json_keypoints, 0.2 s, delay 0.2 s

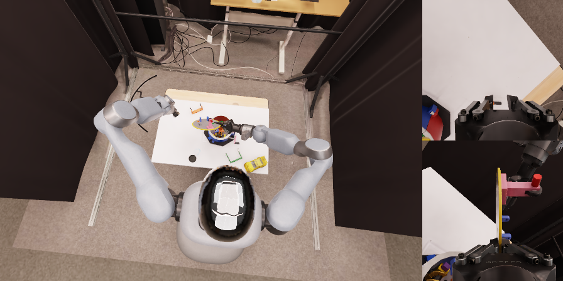R 514 55 193, 27 90 -33, 70 5 71, 4. L 581 308 157, 35 -10 -93, 70 69 19, 24. Camera -1 42 1400, 31 2 -95, 10 -99 1
{"right": {"points": [481.3, -53.9, 232.5, 505.2, 53.9, 184.0, 522.0, 55.2, 201.1]}, "left": {"points": [538.7, 320.1, 268.9, 596.3, 322.9, 161.4, 565.1, 292.4, 153.1]}}

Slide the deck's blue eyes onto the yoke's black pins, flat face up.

{"right": {"points": [469.3, -57.9, 229.3, 499.7, 50.0, 185.2, 516.8, 47.4, 195.2]}, "left": {"points": [553.1, 306.4, 248.2, 609.0, 322.4, 141.0, 588.2, 284.3, 133.5]}}
